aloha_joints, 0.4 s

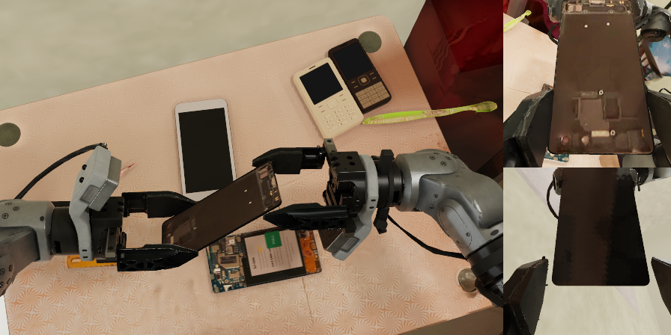R joints -23 -45 17 6 -112 -23 -67, 260 -64 184, 15 98 10, -83 7 55, 79. L joints -56 60 -63 11 -77 16 -64, 246 28 153, -16 -98 -13, -83 6 55, 70. Camera 98 -10 735, 32 -7 -94, -22 -98 0
[-0.986, 1.051, -1.104, 0.186, -1.349, 0.275, -1.124, 0.88, -0.410, -0.778, 0.295, 0.108, -1.961, -0.409, -1.161, 0.99]

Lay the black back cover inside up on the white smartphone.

[-1.018, 1.070, -1.102, 0.215, -1.321, 0.291, -1.066, 0.37, -0.278, -0.973, 0.270, 0.168, -1.737, -0.386, -1.164, 1.00]
